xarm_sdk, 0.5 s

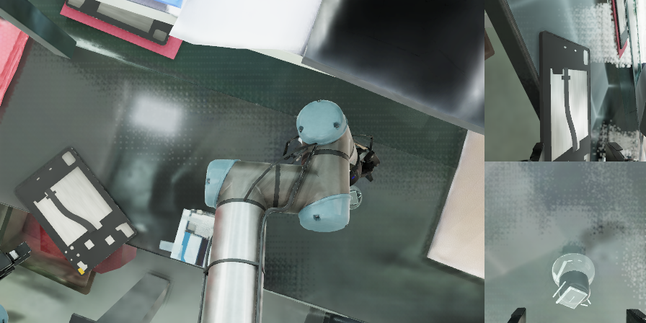R 535 -243 85, -24 -45 -86, 88 -47 0, 88. L 189 357 68, 74 -45 -50, 42 -27 87, 59. Camera 481 -28 1129, 4 2 -100, 34 -94 0
right.set_servo_cartesian([535.1, -243.4, 84.9, -180.0, 30.4, 62.2])
right.set_gripper_position(850)
left.set_servo_cartesian([189.3, 356.8, 68.3, 119.9, -0.6, 58.6])
left.set_gripper_position(568)

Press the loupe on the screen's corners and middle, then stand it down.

right.set_servo_cartesian([535.3, -243.2, 85.5, -180.0, 30.4, 62.2])
left.set_servo_cartesian([208.5, 344.9, 32.5, 120.0, 0.1, 58.3])
left.set_gripper_position(565)
